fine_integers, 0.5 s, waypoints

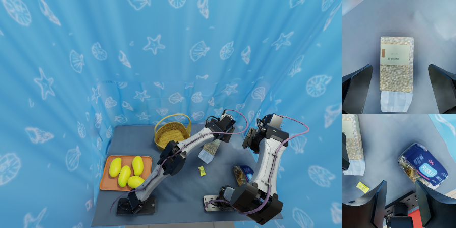R 206 -370 236, 39 -26 -89, -56 -83 0, 46. L 357 -266 141, 58 -42 -69, -56 -83 3, 87. Camera -122 57 893, 66 -2 -75, -3 -100 1
20559,-36975,23630,27950,-8613,6912,4594,35735,-26595,14091,25640,-7736,10742,8684

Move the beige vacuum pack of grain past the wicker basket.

20559,-36975,23630,27937,-8612,6935,4631,35738,-26599,13774,25688,-7762,10697,8700
